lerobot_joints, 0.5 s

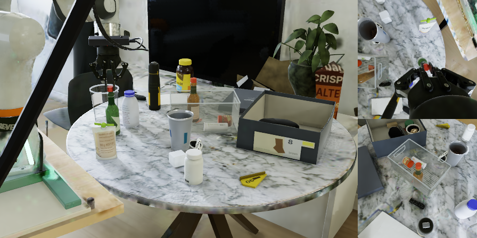R joints 18 1 10 -145 -10 137 -24, 364 180 181, -11 -19 -98, -87 49 0, 24. Camera -216 -1016 596, 55 75 -38, 81 -59 0
{"j1.pos": 18.4, "j2.pos": 0.8, "j3.pos": 10.4, "j4.pos": -145.3, "j5.pos": -10.0, "j6.pos": 136.9, "j7.pos": -23.7, "grip.pos": 27}

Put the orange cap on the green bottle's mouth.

{"j1.pos": 18.4, "j2.pos": 1.4, "j3.pos": 10.4, "j4.pos": -144.6, "j5.pos": -10.3, "j6.pos": 136.7, "j7.pos": -23.2, "grip.pos": 0}
